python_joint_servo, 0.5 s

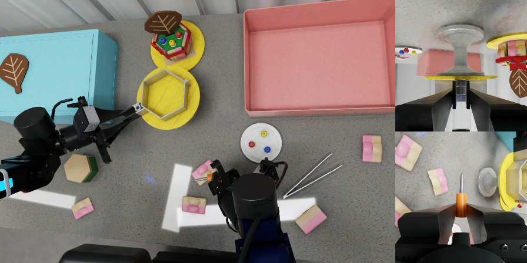R joints 9 88 30 3 -21 77, 302 -127 130, 44 48 -76, 74 29 61, 15. L joints -2 128 54 37 53 33, 436 95 118, 44 -82 -37, 88 47 1, 21. Camera 322 -210 726, 13 21 -97, 3 -98 -21
right.servo_j([0.151, 1.528, 0.518, 0.048, -0.368, 1.349])
right.gripper.move(0.015)
left.servo_j([-0.044, 2.226, 0.937, 0.642, 0.929, 0.576])
left.gripper.move(0.021)

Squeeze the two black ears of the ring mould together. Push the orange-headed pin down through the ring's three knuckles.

right.servo_j([0.264, 1.717, 0.824, 0.044, -0.531, 0.497])
right.gripper.move(0.000)
left.gripper.move(0.000)
